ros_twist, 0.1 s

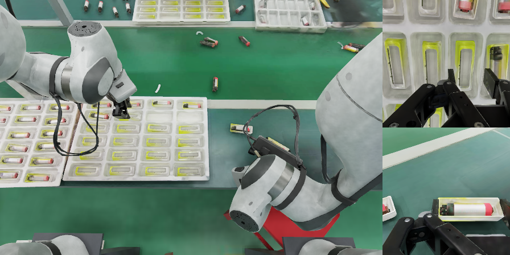R 350 -281 24, 72 -50 -48, -57 -82 0, 76. L 465 236 51, 0 0 -100, 100 0 0, 42. Camera 71 1 714, 45 1 -89, 2 -100 0

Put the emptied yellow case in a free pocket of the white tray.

right_twist: {linear: {x: 0.044, y: 0.021, z: 0.092}, angular: {x: 0.26, y: 0.40, z: -0.21}}
right_gripper: {position: 0.036}
left_twist: {linear: {x: 0.051, y: -0.084, z: 0.120}, angular: {x: -0.08, y: 0.05, z: 0.17}}
left_gripper: {position: 0.041}
